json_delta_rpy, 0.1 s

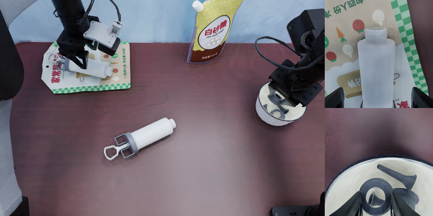R 296 -285 57, 18 -3 -98, -75 -65 -11, 31. L 421 207 84, -2 -4 -100, -96 28 1, 66. Camera -27 47 584, 49 -5 -87, -5 -100 3

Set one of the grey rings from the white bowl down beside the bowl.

{"right": {"position": {"x": -0.7, "y": 7.8, "z": 7.2}, "rotation": {"roll": -1.7, "pitch": -1.6, "yaw": 2.4}, "grip": 0.19}, "left": {"grip": 0.66}}
